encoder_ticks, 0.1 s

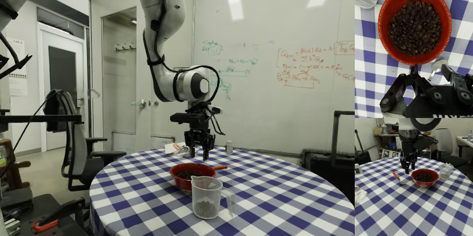R joints -7 34 9 -110 -12 144 16, 623 21 81, 0 -2 -100, 7 100 -2, 59. Camera 30 -375 298, 76 65 -9, 65 -76 2
1970,2435,2153,791,1908,3685,2229,59

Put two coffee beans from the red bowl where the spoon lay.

1950,2411,2168,752,1914,3706,2189,59
